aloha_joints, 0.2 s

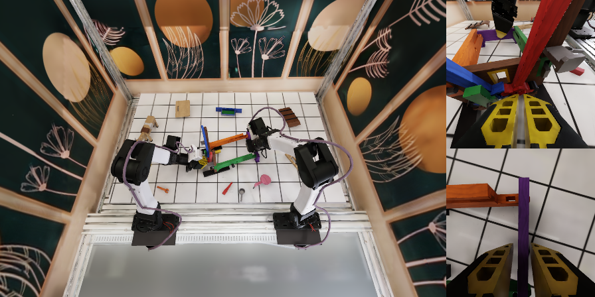R joints 27 101 60 -23 3 8, 363 -142 42, 40 14 -90, 29 -96 -2, 23. L joints -12 105 38 5 61 59, 274 98 40, 4 -90 -43, -100 -5 0, 4. Camera -182 3 951, 51 1 -86, -1 -100 -1
[-0.205, 1.825, 0.659, 0.087, 1.061, 1.021, 0.04, 0.468, 1.771, 1.041, -0.396, 0.047, 0.141, 0.24]

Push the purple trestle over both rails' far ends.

[-0.205, 1.825, 0.659, 0.087, 1.061, 1.021, 0.03, 0.464, 1.712, 1.153, -0.621, 0.046, 0.097, 0.24]
